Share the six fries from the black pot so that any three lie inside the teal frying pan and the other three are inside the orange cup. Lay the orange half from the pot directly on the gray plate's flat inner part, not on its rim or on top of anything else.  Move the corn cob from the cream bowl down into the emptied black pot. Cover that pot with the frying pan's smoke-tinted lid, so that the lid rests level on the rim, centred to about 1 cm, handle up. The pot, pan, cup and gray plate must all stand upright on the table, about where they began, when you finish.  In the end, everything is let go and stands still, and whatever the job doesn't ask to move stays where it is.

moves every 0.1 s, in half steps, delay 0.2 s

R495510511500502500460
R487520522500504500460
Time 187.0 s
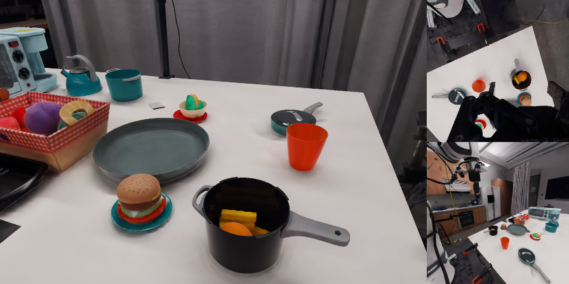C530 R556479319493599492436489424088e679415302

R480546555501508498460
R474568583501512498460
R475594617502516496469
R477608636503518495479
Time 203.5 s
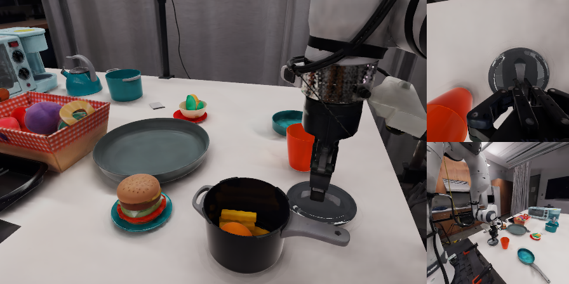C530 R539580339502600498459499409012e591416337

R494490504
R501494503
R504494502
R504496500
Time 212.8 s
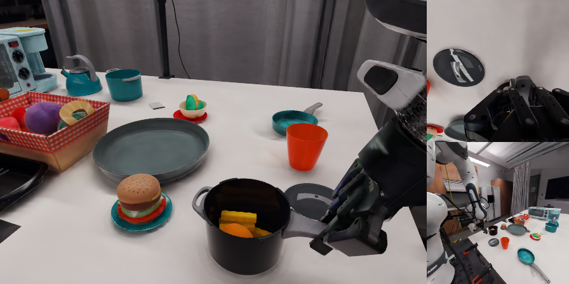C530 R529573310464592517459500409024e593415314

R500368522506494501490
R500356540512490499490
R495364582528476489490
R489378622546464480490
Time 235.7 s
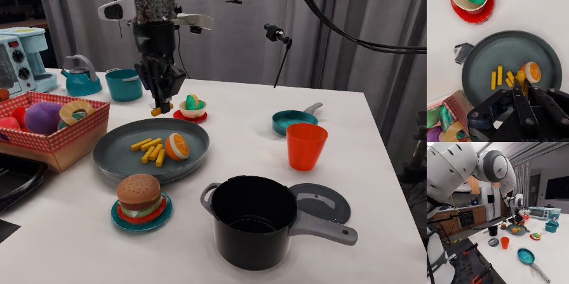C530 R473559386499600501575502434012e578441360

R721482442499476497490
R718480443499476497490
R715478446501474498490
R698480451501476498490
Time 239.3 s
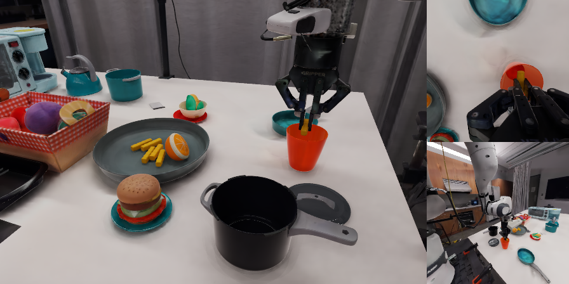C530 R542566372500600499592500462012e609411350

R503536499
R499520502
R494510504
R493504505505504498490
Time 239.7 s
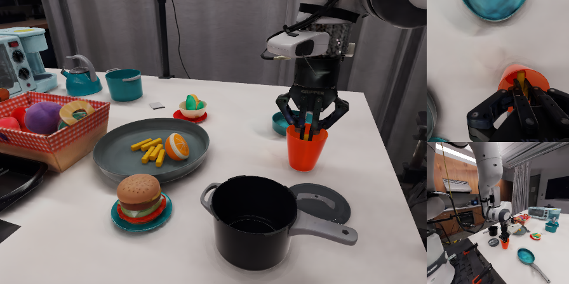C530 R543573371500600498592499462012e604415355

R494504504505504498514
R495504502503504499511
R497504501503502499511
hold
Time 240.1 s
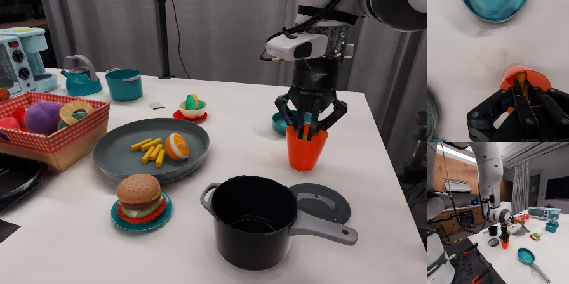C530 R542574371500600500592500461016e604415355

hold
hold
hold
hold
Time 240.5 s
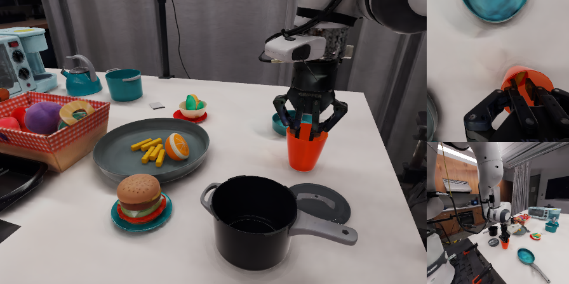C530 R542574371501600501592500460022e603415355

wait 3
R501482498
R504466497
R501422498
R503382499
R464384500500490496500
R427400499503482495500
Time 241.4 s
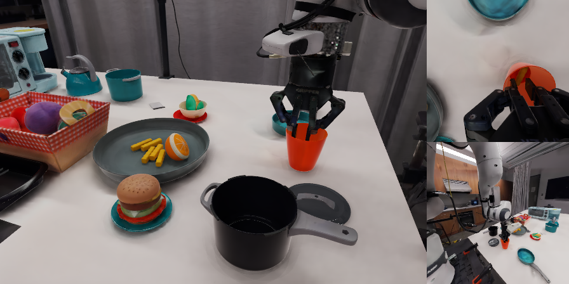C530 R539571371499600500591501459022e604414354

R381442497501476494500
R345478492496474494500
R327510492495472493500
R317534496493474492500
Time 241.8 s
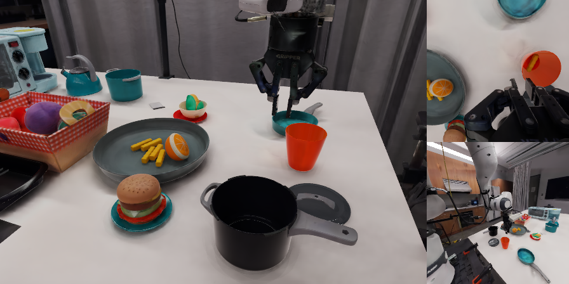C530 R526556372498600503594503465022e607411348

R315548499493476492500
R313552503495478493500
R318550503495478493500
R321546505496476494500
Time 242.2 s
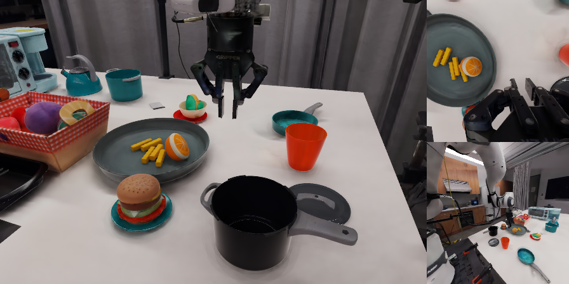C530 R500557370498600502598502478022e595421355

R345544506496478494500
R364544508496480494500
R403556510496484496500
R433566509496488496500
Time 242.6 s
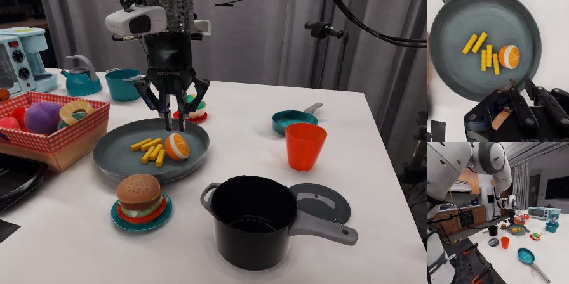C530 R476563369499600502599502487022e580437359

R469564509496492496500
R496554507497494496500
R504528506497494496500
R500508504498494499500
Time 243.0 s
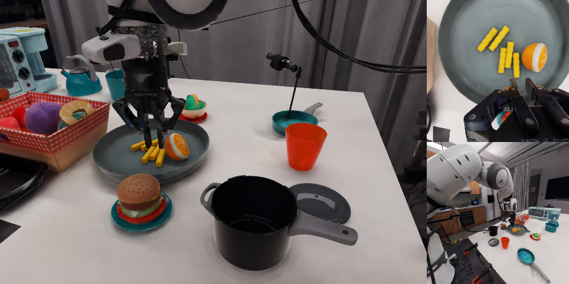C530 R468573369500600501600501490022e572449360

R492494503498494499500
R490490502497494501500
R493490501497494501500
R494492499498494499500
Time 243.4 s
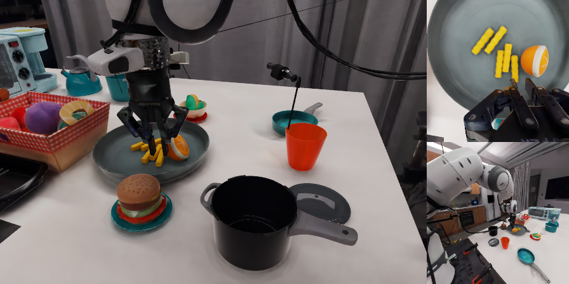C530 R469576370501600501600499490022e572452360

R496494500
R499496497
hold
R504500496
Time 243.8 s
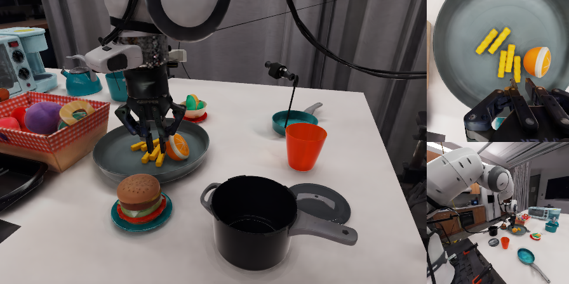C530 R468575371500600501600500493022e571452360

R503500495
hold
hold
hold
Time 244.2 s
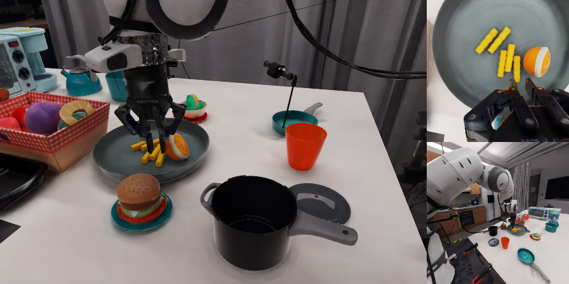C530 R468575370501600501600499493022e571452360

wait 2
R496510500
R488518501
R488528501
R490534502
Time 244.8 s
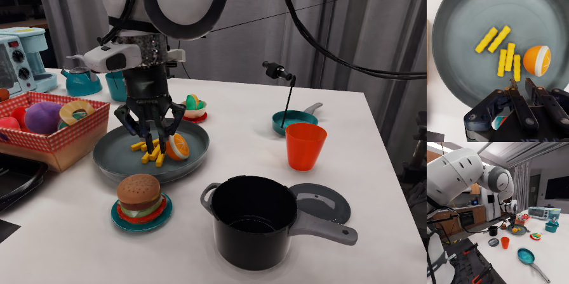C530 R468575370501600500600499493022e571453360

R494534504
R497532505
R496528507
R496522507
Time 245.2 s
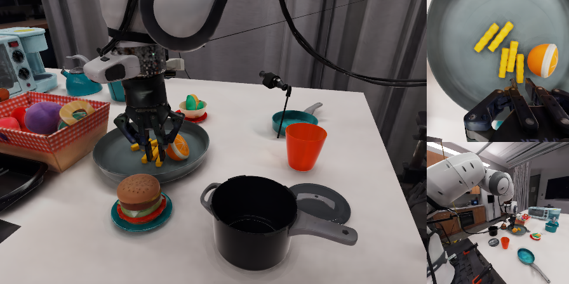C530 R467580369502600499600498493022e570456360

R496518507
R498516508504498504500
R496512509504498504500
R493508510504498506500
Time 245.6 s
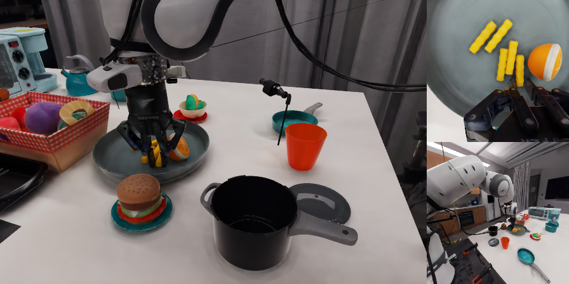C530 R468583369503600498600497492022e569458360

R493508510504498506500
R493508510504498506500
R493508510504500506500
R493508510504500506500
R496506507504500504477
R500506504504498502477
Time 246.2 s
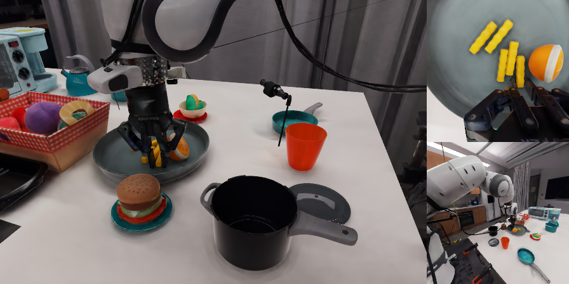C530 R468583369502600499600498493022e569458360

R504506500502498501481
R507506499503500499488
R507506499501500498488
R507506499501500498488
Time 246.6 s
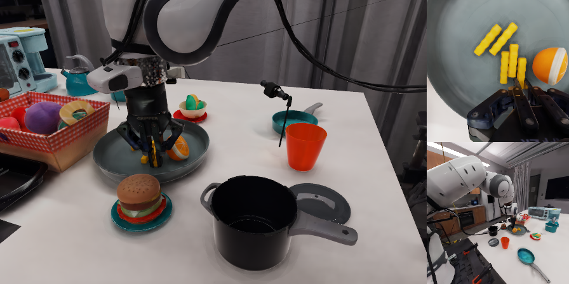C530 R466583370500600500600500493012e569458360

R507506499
R507506499
R507506499
R507506499
R510492498
R510476498
R510440498
R510402498
R539378511501504498490
R571364520499506497490
R623388535496510496490
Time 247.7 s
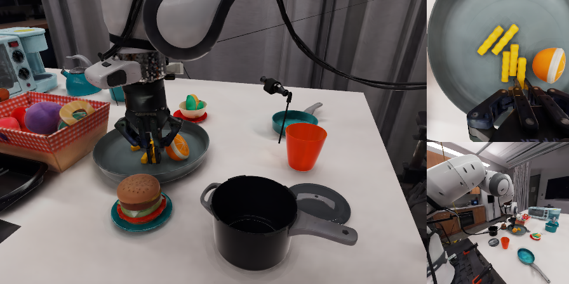C530 R465579371499600501600501494012e570455360

R660418546496512494490
R684446552496512496490
R691464548495512497490
R691468544495512497490
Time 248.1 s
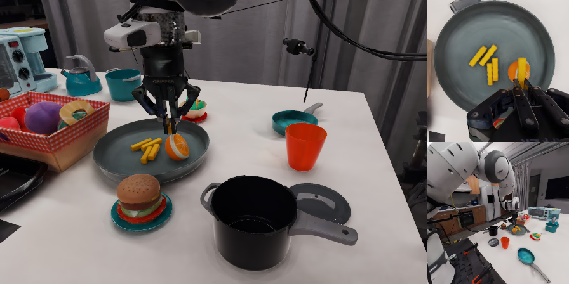C530 R477567379500600502600500490012e579442363

R687468542496510500490
R683466542497510501490
R681464541497510501490
R675466543498510499490
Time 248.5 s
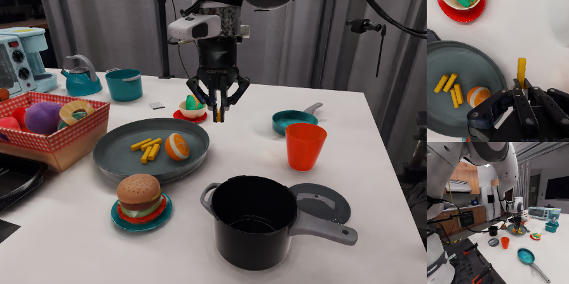C530 R503567390501600501599499484012e592430367

R671470543498510499490
R653486543500508500490
R640500541500508500490
R614516532500506500490
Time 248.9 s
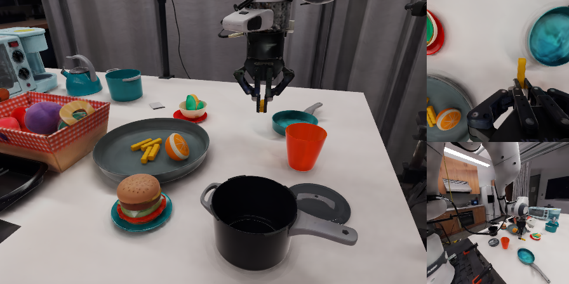C530 R527567400501600500598499478012e604422367

R590526525500506500490
R567522509
R552518499
R532508494
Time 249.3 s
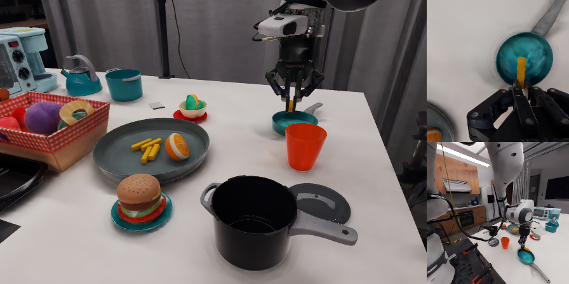C530 R544571406501600500597499474012e610420368

R516500495
R508494497
R503490499
R503490499
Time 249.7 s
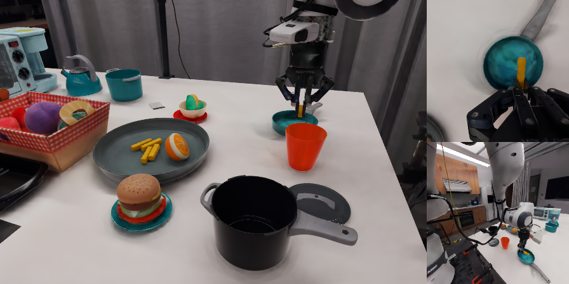C530 R549574406501600500596499473012e611420369

R503490499
R503490499
R503490499
R504492497
R504492497
R502494496
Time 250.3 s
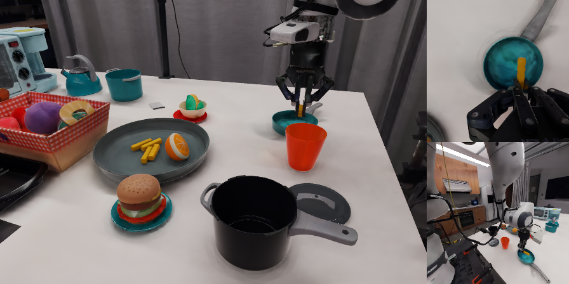C530 R549574406501600500597499474012e612420369

R501496498
hold
hold
hold
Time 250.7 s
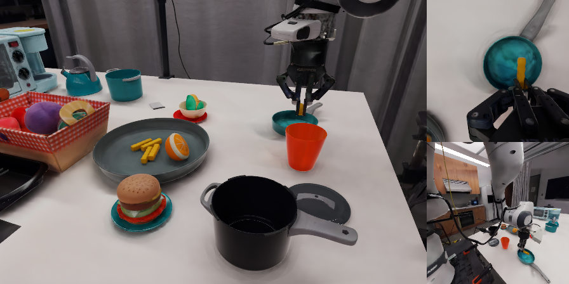C530 R550573406501600500597500474012e612419368

hold
R496512503
R492524507
R489538508
R488554510
R489556508
R491554504
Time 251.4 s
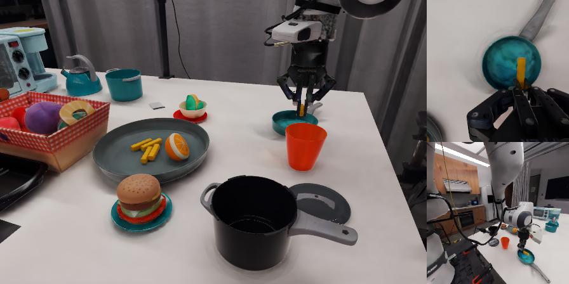C530 R550574406501600500597499476012e612420369

R488542505
R487530507
R484520510
R484516510
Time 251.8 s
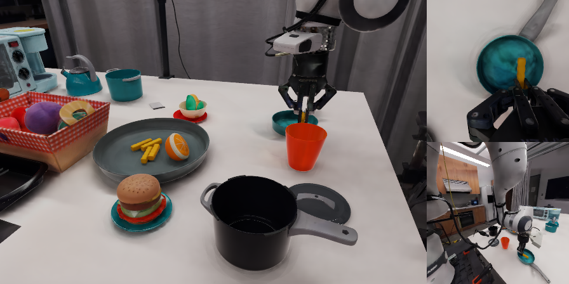C530 R551579405501600499597499476012e610422371

R484514510502506501514
R485514508502506501511
R486514506502504501511
R489512504
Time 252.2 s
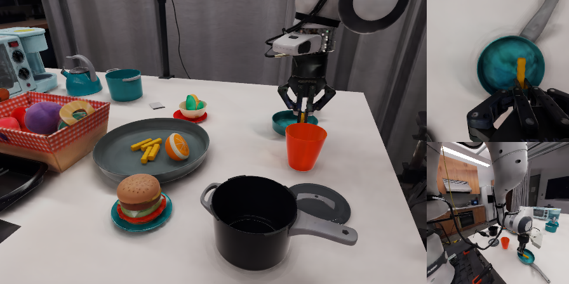C530 R551580406501600500597499475016e610423372

R495508502
R499504502
hold
R502496501
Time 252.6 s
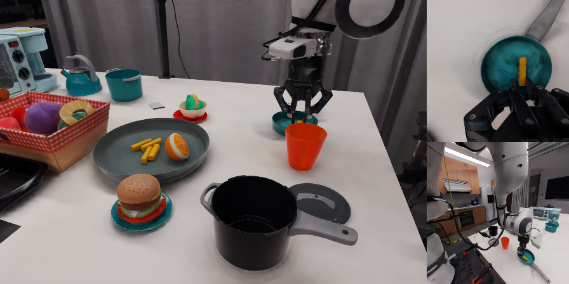C530 R549581406501600500597499474022e608425373

R502496501
R501496498
R503496499
R503480499
R504464497
R487432491
R472404484498498499500
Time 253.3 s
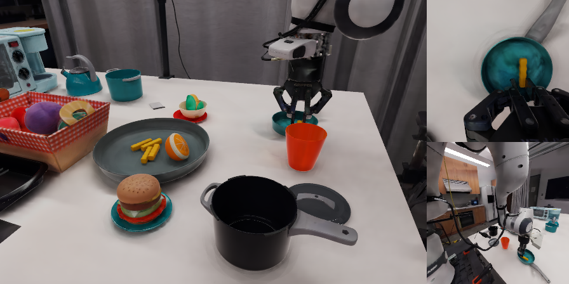C530 R549581407501600501597500474022e608424373

R430412465497494496500
R394430452497490496500
R364454441496488496500
R346472437494488495500
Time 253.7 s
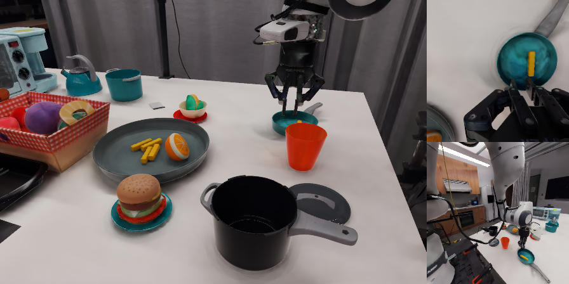C530 R541571406498600502597502475022e609421369

R335482436494490495500
R331490440494492495500
R329496444492494494514
R327498447492494494514
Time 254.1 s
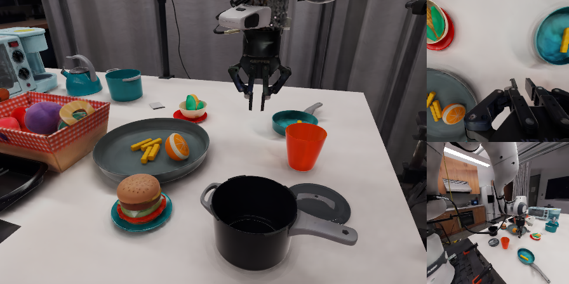C530 R518565397498600504598502482022e601422365

R325502448492492494511
R322504449491492496500
R324510450493492496500
R327514452494494495500
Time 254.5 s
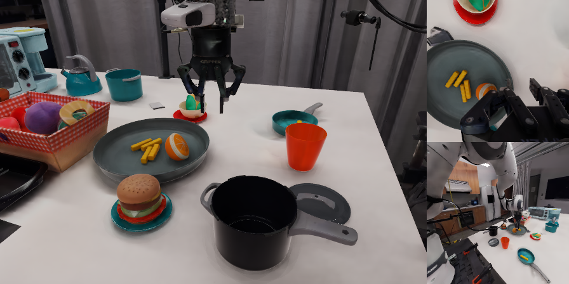C530 R493562388499600503599502488036e589431364

R348526460494494495500
R365538471494496495500
R403558488496498496500
R435574501496498496500
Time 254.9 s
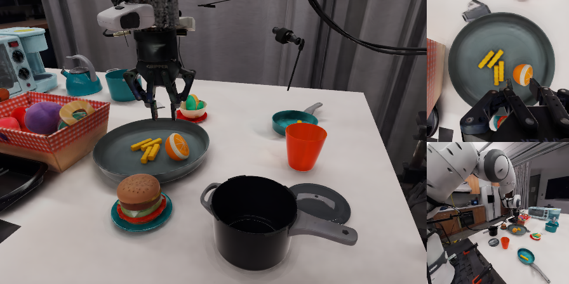C530 R469562380498600502600502492036e577444362

R473572509496498494500
R499560511496498494500
R506536510497498496500
R504514506
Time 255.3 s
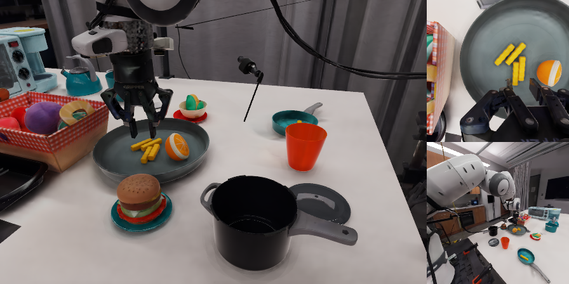C530 R460572378499600501600501492036e569457360

hold
R495496502
R497496501
hold
